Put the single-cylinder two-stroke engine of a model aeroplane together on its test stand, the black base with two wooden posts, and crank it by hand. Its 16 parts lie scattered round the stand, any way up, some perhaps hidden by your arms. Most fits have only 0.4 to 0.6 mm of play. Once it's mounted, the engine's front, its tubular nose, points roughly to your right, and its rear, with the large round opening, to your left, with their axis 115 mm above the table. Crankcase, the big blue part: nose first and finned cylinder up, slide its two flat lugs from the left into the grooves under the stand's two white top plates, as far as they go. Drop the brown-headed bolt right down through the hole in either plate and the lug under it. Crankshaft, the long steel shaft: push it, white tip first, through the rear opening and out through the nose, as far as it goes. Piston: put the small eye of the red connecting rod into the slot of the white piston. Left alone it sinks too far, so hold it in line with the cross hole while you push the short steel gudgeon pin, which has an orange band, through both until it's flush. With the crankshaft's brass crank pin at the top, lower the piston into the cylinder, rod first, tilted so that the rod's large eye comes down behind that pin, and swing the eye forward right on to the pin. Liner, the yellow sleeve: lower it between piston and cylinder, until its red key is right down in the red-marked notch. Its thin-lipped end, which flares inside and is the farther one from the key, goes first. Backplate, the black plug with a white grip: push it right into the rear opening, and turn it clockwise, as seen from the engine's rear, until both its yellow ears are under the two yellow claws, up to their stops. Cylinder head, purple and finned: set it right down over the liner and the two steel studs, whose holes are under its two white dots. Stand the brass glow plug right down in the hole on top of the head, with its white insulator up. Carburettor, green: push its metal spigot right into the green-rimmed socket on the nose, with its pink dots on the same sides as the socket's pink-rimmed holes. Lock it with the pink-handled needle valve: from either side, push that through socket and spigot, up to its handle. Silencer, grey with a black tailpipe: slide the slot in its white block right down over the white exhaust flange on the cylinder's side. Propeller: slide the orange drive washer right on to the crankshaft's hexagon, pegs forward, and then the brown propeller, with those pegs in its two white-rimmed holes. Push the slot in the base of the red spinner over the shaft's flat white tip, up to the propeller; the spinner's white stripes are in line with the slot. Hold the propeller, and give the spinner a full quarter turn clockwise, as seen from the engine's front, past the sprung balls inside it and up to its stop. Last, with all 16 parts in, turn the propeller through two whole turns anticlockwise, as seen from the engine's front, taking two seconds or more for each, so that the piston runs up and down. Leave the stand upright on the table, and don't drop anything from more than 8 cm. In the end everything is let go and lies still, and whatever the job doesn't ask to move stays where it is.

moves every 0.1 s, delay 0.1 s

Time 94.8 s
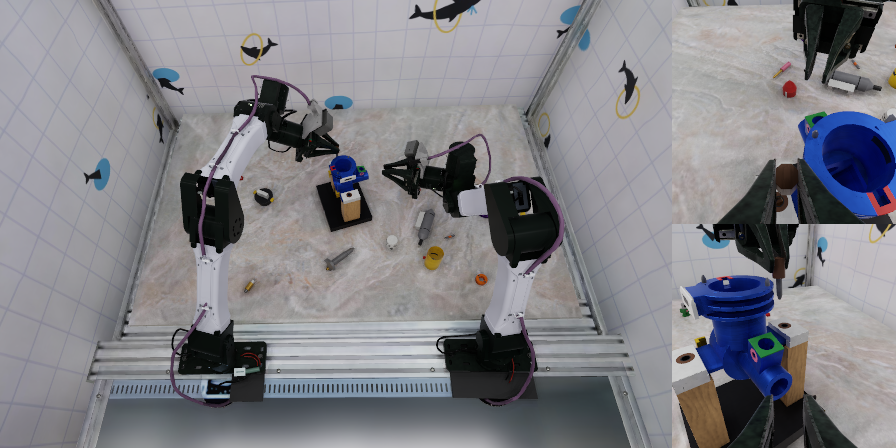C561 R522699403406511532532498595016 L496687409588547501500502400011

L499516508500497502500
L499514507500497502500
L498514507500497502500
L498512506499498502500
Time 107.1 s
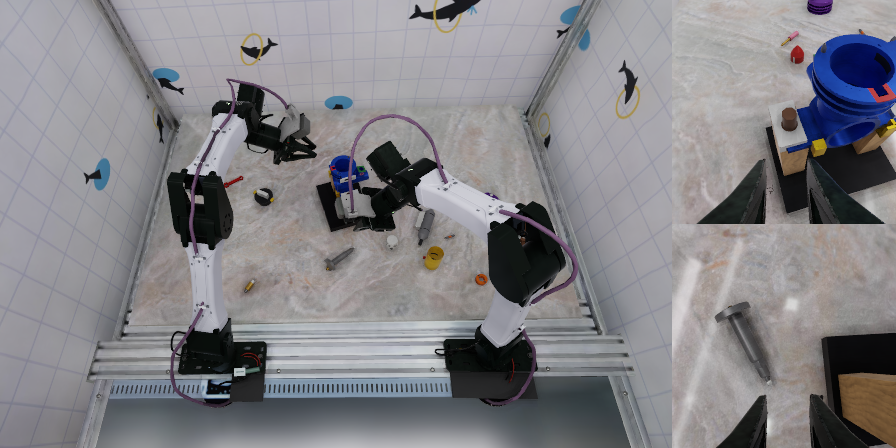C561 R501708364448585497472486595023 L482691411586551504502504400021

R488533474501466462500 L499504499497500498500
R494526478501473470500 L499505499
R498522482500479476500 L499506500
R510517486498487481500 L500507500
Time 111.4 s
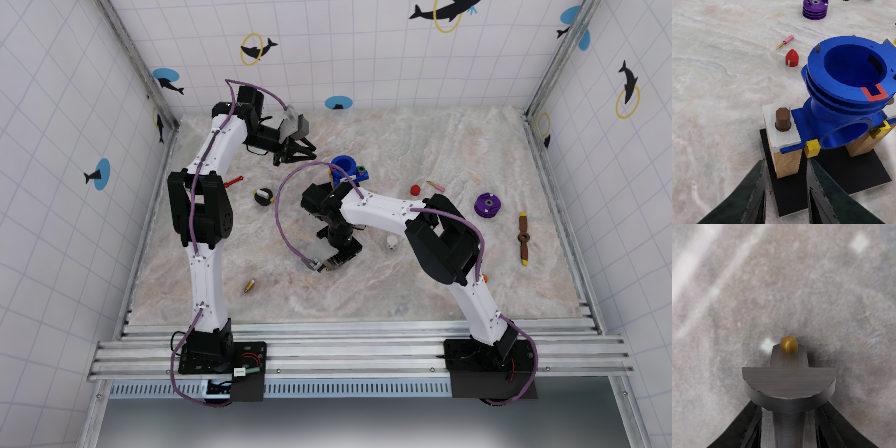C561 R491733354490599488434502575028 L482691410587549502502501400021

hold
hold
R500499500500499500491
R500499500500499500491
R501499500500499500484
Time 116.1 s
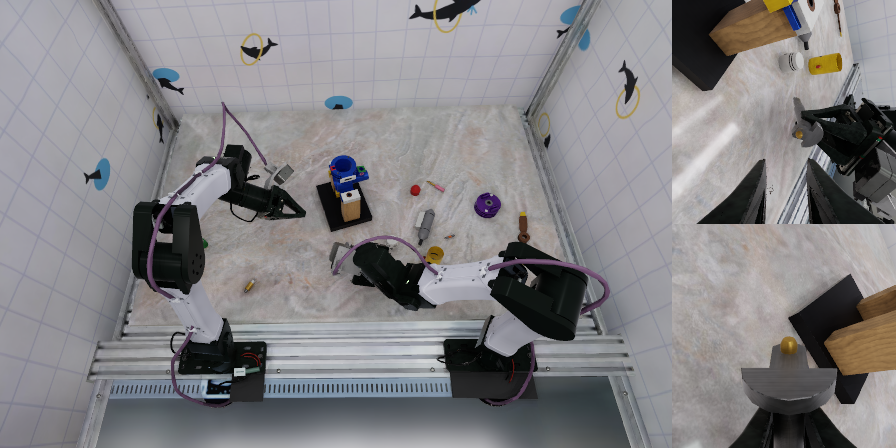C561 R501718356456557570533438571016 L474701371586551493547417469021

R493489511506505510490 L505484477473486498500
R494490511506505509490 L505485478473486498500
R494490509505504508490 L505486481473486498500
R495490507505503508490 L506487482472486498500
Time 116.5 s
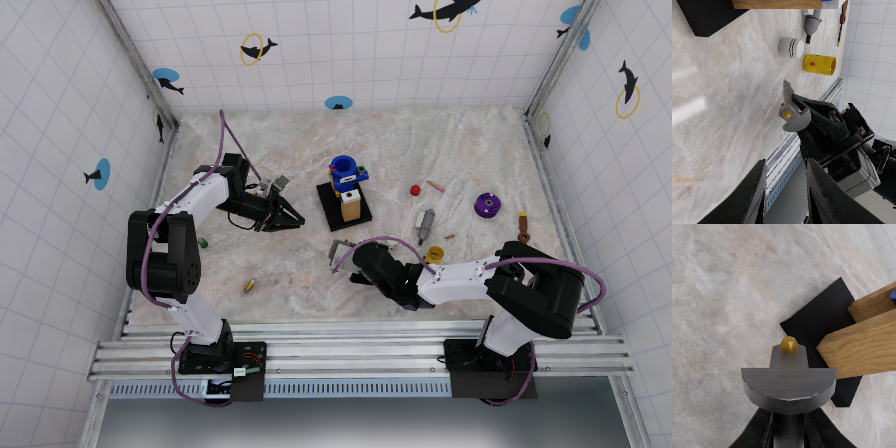C561 R500718358457554572537437569016 L474702365586551492551414502021

R494489505504502507490 L506488487472486498500
R495491504503501506490 L507489490472487499500
R496493502502500504490 L507490496473487499500
R497495501501499503490 L508492501473487499500
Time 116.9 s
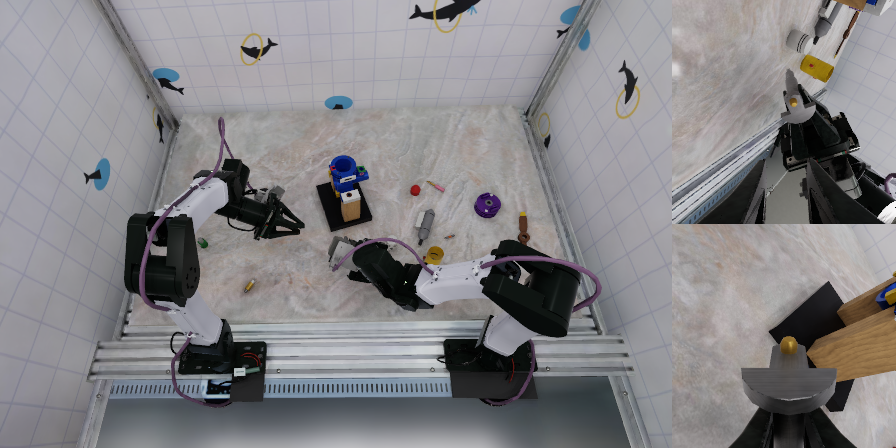C561 R499716359456550575542437566016 L473703363586550491550420534021

R498498500 L513496507475487498500
L517500513478488498500
L526503512485491498500
L532504508491494497500
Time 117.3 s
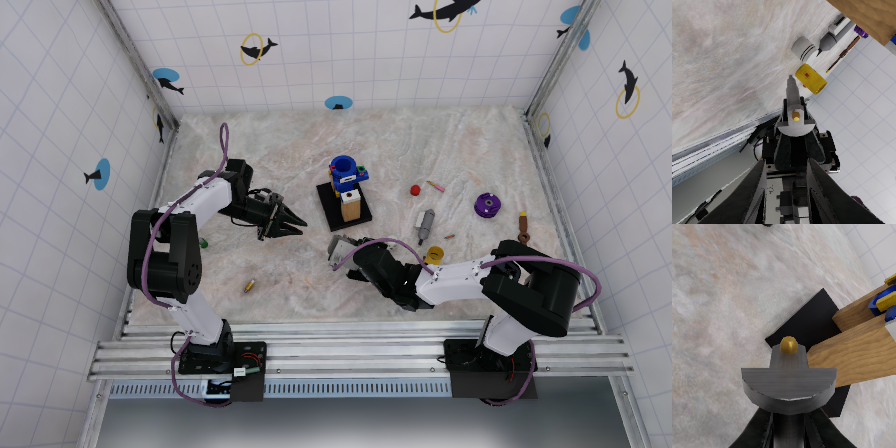C561 R499715360455548575543438565016 L475705364586550490545433559021

R500502499 L533505497494498497507
R499501499 L531508487493500497507
R499501498 L521502491496500497500
R499501498 L513496497499500496500
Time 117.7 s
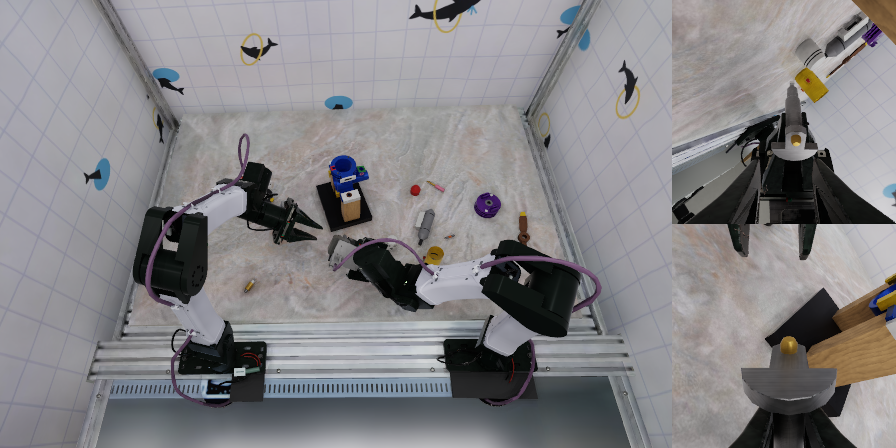C561 R499715360455548575543438565016 L484710362586549487544440566027

L507491502502500496500
L505491501502500496500
L505491499502501497500
L504491498502501497500
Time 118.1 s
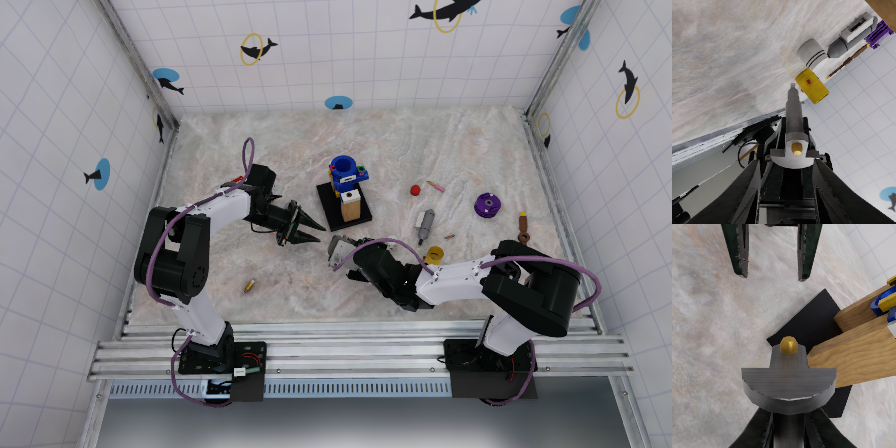C561 R499715359455548575543438566016 L485711362586549488543441568028

L504491498502501497500
L504492498502501497500
L503493498502501498500
L502494499
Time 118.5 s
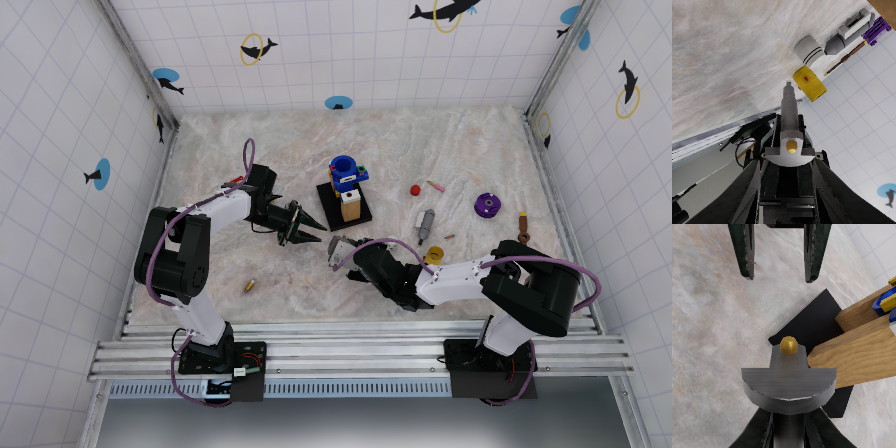C561 R499715359454548575542438566016 L486710362587547487542440568028

L500495500
L500498500
hold
hold
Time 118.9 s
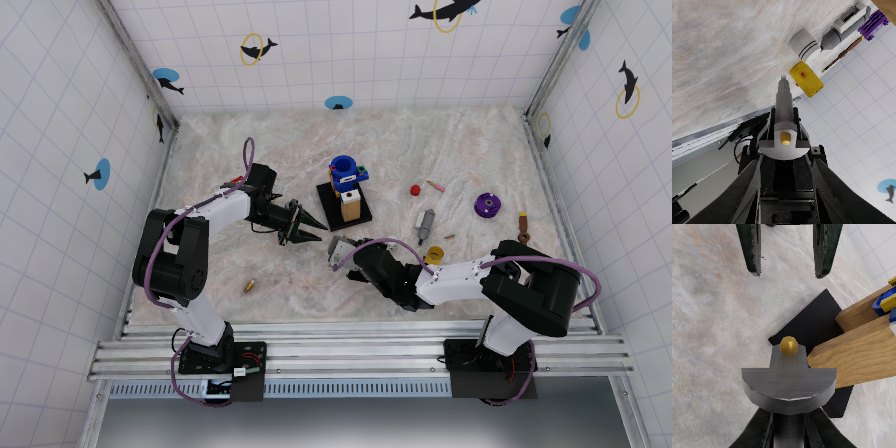C561 R499715359454548575542438566016 L486708362588547488542438567028

hold
L507504500
L513506499
L516507500501500501500
L515507502
L511507505502498501500
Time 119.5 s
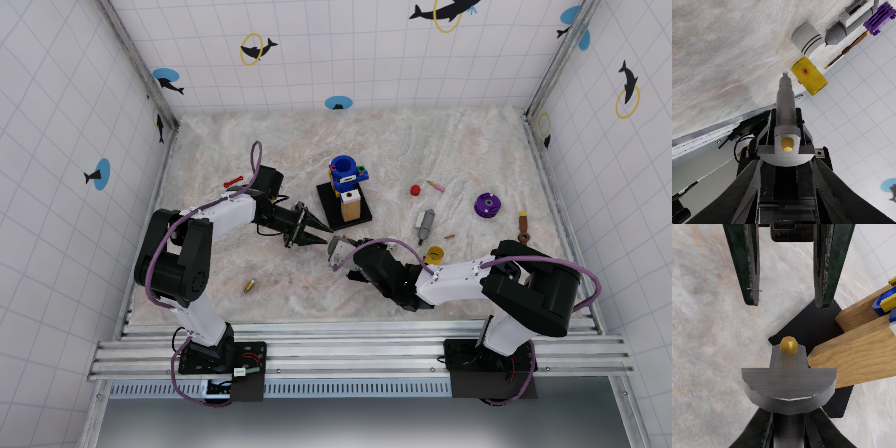C561 R499715359454548575542438566016 L490709360588546486543439566028

L508508506502497502500
L507509506502497502500
L505508506502497503500
L504509505502498503500
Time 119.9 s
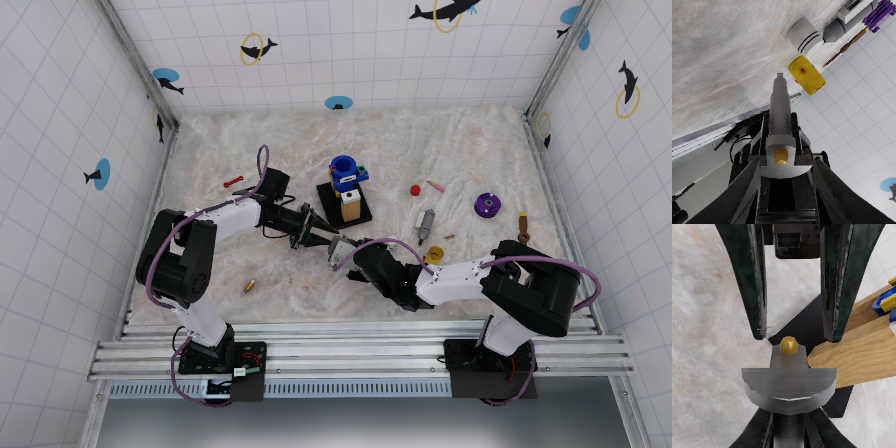C561 R499715359454548575542438566016 L494710360588545486542438566028

L504510504501498503500
L503511503501498503500
L501511504501498504500
L500510505501498504500
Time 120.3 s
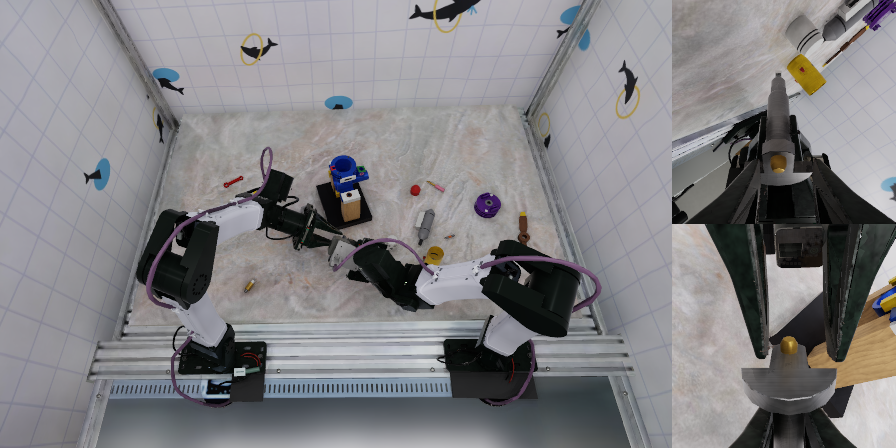C561 R499715359454548575542438566016 L495710359589544486542437566028

L499509506501498504500
L499508506501498504500
L499508506501498504500
L499508505501498503500
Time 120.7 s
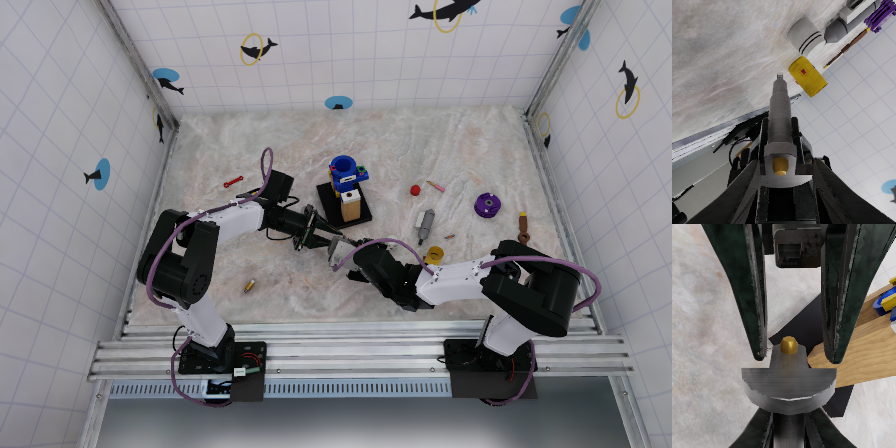C561 R499715359454549575542438566016 L495711360588545487542438566028

L499506504
L500505503
L500504501
L500504500
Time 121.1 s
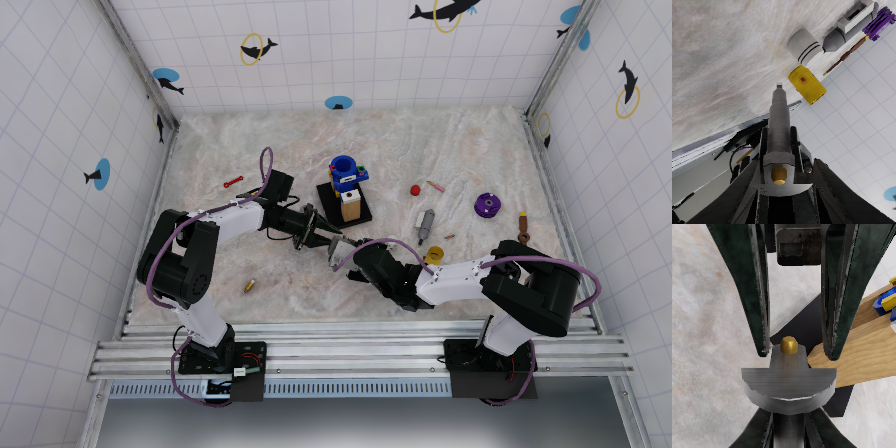C561 R499715359454549575542438566016 L495712361587547489542437566028

L500503500
hold
hold
hold
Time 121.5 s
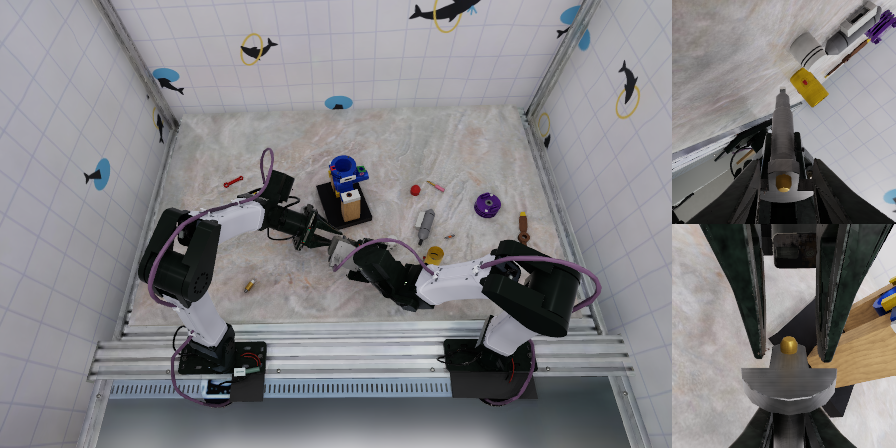C561 R499715359454549575542438566016 L495713361587548488542438566028

hold
L500499500500500500491
L500499500500500500491
L500499500500500500484
L500499499500500500487
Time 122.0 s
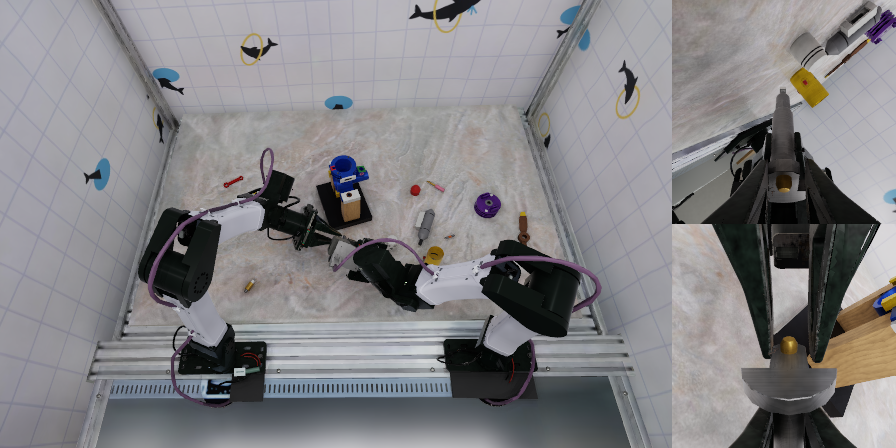C561 R499715359455549575542438566016 L495713361587548488543438566018

L500499500500500500488
L500499500500500499493
L500499500500500500493
L500499500500500500493
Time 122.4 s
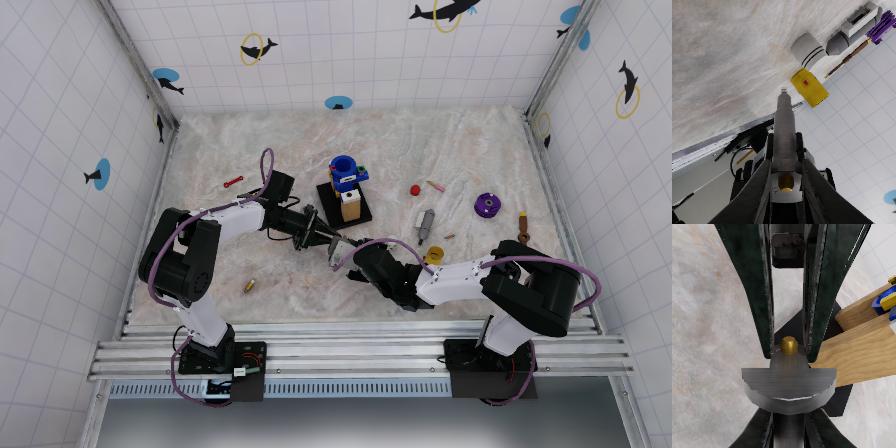C561 R499715359455548575542438566016 L495713361587548488543439566016

hold
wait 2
R499500500500500500514
R499500500500500500511
R499500500500500500508
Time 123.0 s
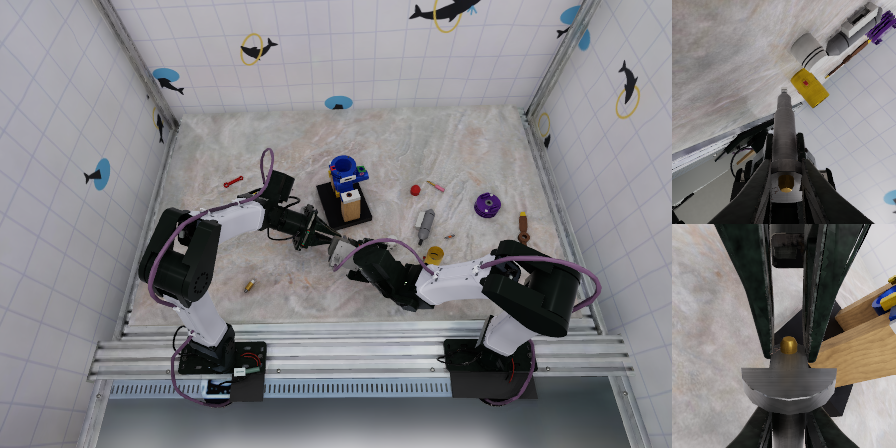C561 R499715359455548575542438566022 L495713361587548489543439566016

L500498499
L500498499
L500498499
L500498499
L500498499
L500498499
L500498499
L501498499
L501498499
L500498499
L501498499
L501498499
L501498499
L501498500
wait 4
R504498495
R507496490500501498500
R510495487
R512497489499502497500
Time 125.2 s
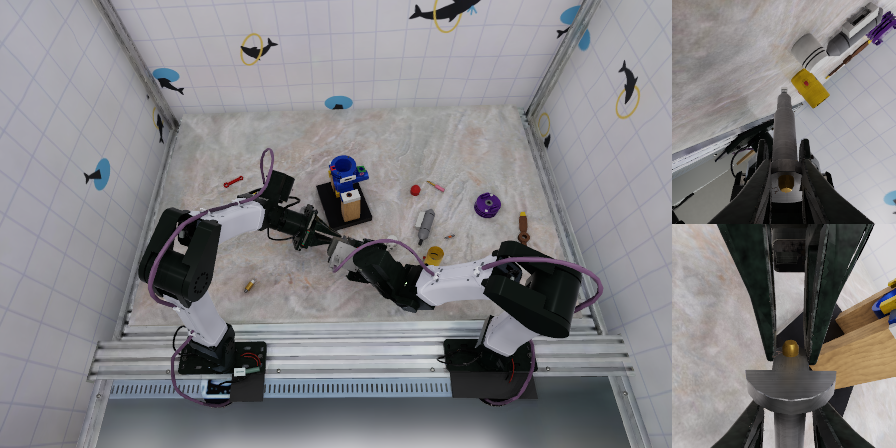C561 R498714358453548574542438566026 L495713361587548488543439567016

R517498488499502498500
R518497484
R517499486
R515504491499503498500
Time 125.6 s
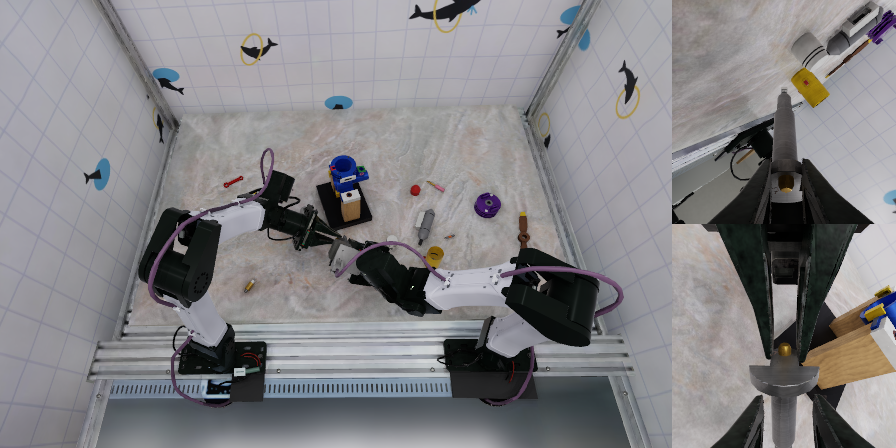C561 R499709355451546574542437566026 L495713361587548488543439567016

R515512496498504497500
R515515497497504496500
R513513497498503497500
R512512497498503497500
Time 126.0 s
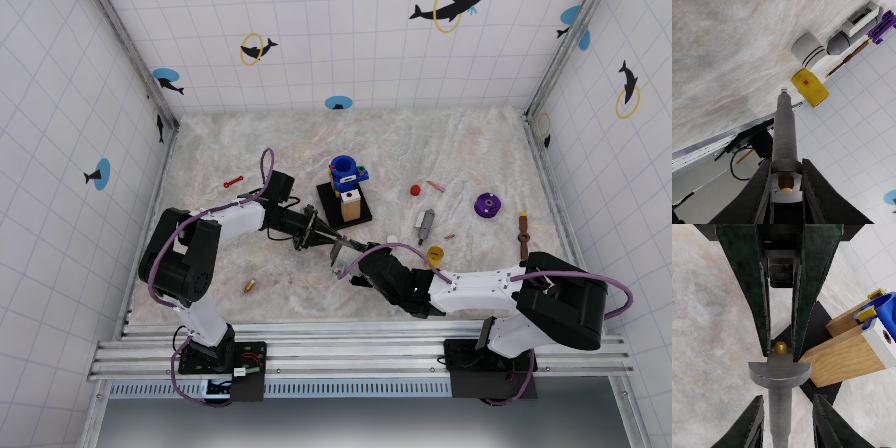C561 R500708354452546575542437566026 L495713361587548488543439567016

R510510498498502497500
R506504499
R503500500
hold
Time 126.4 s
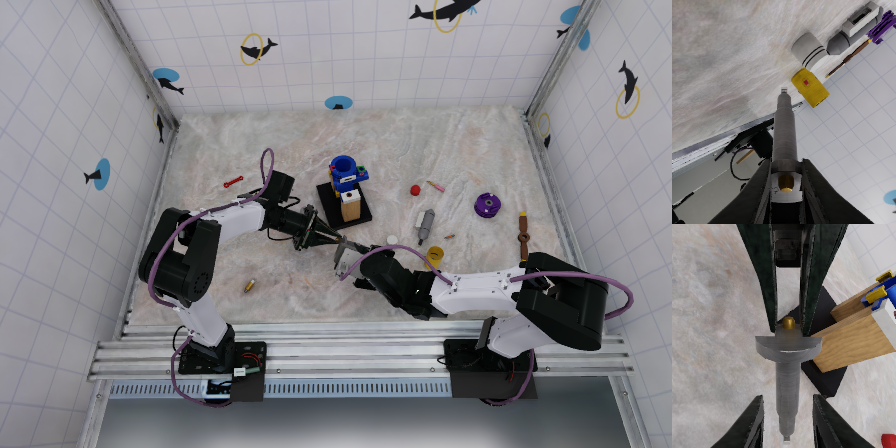C561 R502711353454548575542437566026 L495713361587548488543439567016

hold
hold
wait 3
R507492499502507509500 L493498502513505497490
R514484498503515517500 L487496505525510494490
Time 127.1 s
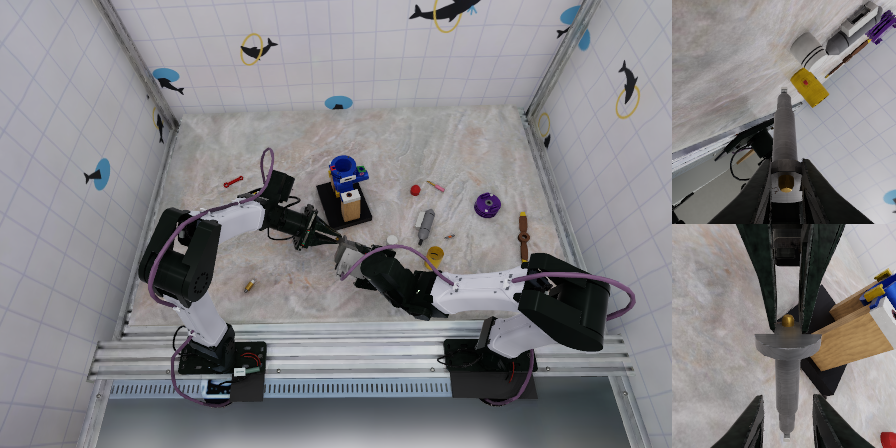C561 R503711353455549575542438566026 L495713361587548488543438566016

R524478494504520527500 L478495508538514491490
R528471492506523534500 L470493510545515490490
R527469496506524539500 L465492509551515490490
R522468501506524542500 L464493504553516491490
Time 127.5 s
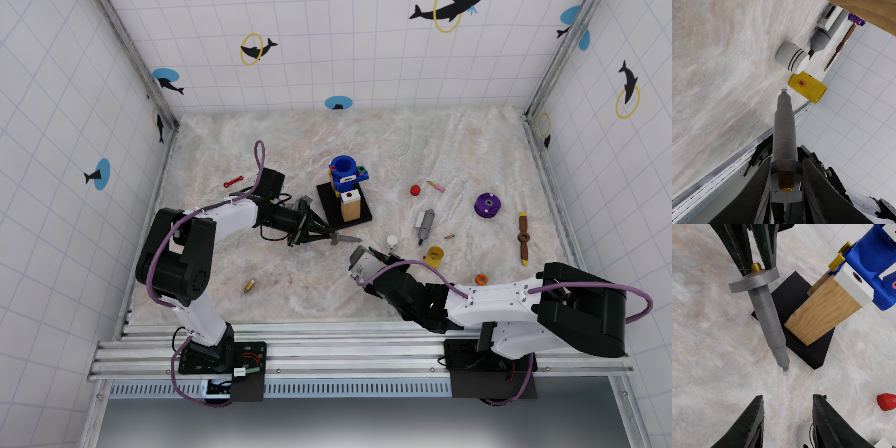C561 R511709349460539583563446556026 L490711365589545494544418537016

R509466514505523544500 L465495499554517492490
R499466522505522545500 L466496498555516493490
R488475531505521540500 L466496496555515495490
R482483537505520536500 L467496495556514496490
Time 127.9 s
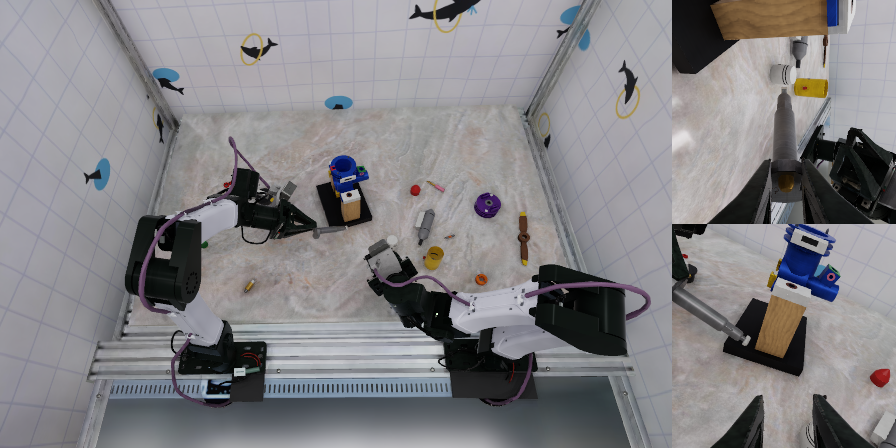C561 R515703351468523592587470538026 L479708368592540504540409487016

R482485536505517530500 L469494497557514498490
R485487530505513525500 L470494498557513499490
R491488519504508518500 L473494505558511502490
R494489512503505512500 L475494511558510503490
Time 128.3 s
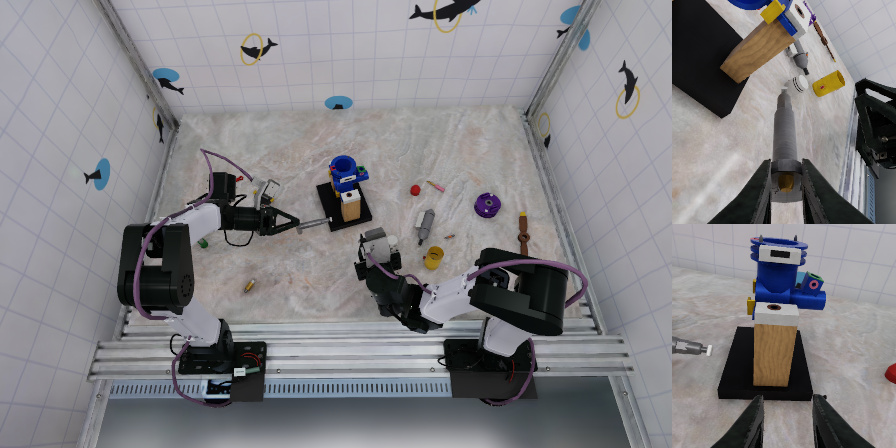C561 R511703360478515596597490524026 L469705371593535515536430438016

R496490508502503508500 L483494525555509504490
R496492507502502506500 L488493539554508505490
R496494506502502504500 L496494547546506504490
R496494506502502504500 L499495553539504504490
